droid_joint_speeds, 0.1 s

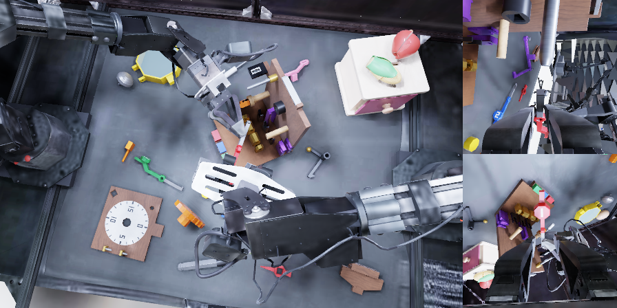R joints 17 16 -11 -30 83 -55, -27 -11 203, 46 17 -87, 18 94 28, 26. L joints 31 15 23 -85 62 33, 48 -4 165, -62 -71 -34, -22 -25 94, 7. Camera -128 -18 718, 23 4 -97, 13 -99 -1

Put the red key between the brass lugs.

[0.00, 0.00, 0.00, 0.00, 0.00, 0.00, 0.63, -0.01, -0.01, 0.02, -0.01, -0.01, 0.00, 1.00]
